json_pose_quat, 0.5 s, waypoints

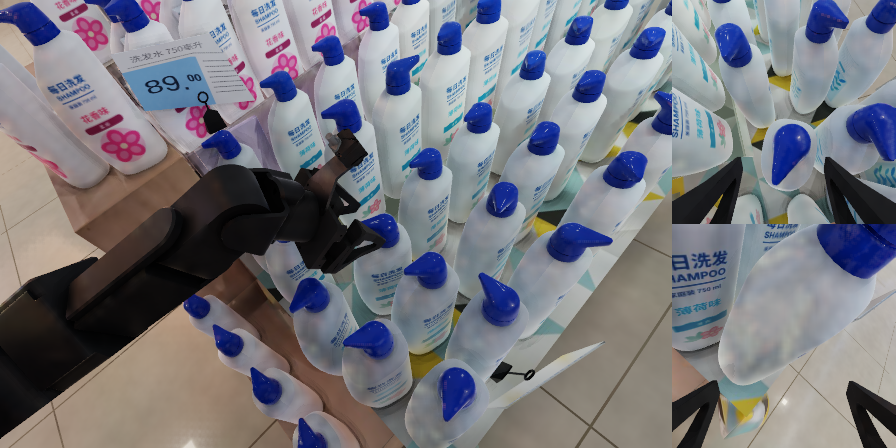R 444 -229 135, 80 0 -60, 29 -87 39, 99. L 639 -54 245, 54 -42 -73, -61 -80 1, 63. Camera 440 -205 597, 43 42 -80, 46 -86 -21
{"right": {"position": [0.444, -0.229, 0.135], "rotation": [0.114, 0.866, 0.227, 0.431], "gripper": 0.099}, "left": {"position": [0.639, -0.054, 0.245], "rotation": [0.121, 0.881, -0.296, 0.349], "gripper": 0.063}}

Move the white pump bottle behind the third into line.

{"left": {"position": [0.656, -0.075, 0.219], "rotation": [0.121, 0.880, -0.300, 0.348], "gripper": 0.065}}
